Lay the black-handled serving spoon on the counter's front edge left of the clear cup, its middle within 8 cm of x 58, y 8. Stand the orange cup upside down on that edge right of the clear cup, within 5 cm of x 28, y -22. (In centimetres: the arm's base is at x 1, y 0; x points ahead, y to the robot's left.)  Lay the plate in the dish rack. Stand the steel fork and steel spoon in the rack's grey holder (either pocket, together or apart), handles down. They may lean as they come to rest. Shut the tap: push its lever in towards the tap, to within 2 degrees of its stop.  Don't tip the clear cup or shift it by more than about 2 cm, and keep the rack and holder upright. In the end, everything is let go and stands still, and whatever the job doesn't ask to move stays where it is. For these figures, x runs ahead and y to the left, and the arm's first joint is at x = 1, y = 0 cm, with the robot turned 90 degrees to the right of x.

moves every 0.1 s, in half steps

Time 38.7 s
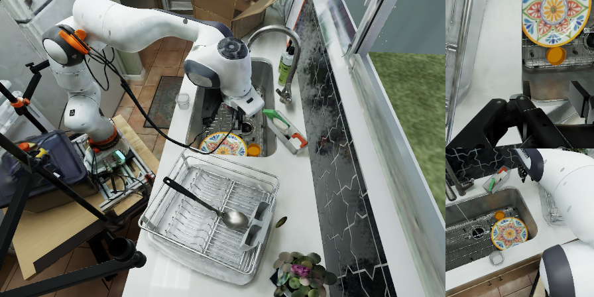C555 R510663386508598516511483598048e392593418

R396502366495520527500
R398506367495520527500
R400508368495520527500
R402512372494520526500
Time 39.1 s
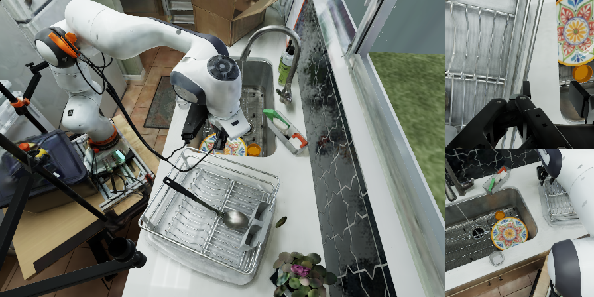C555 R495664367498599514522487597048e391593414

R408516373494520526500
R416520382494518526500
R426524390495516525500
R436522401496514523500
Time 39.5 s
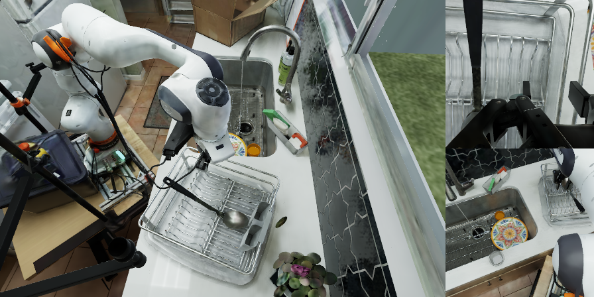C555 R483668352489599513533492594048e391593411

R445518409495512520500
R452512417495508520500
R457506423496506519500
R463502429495504516500
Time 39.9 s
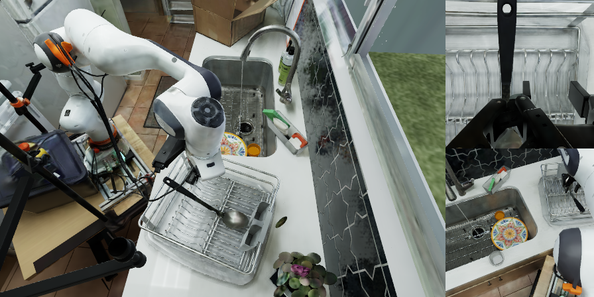C555 R475671343483598512539495592048e393595409

R468500432495504516500
R470498438496504514500
R472498441496502514500
R479496453498500511500
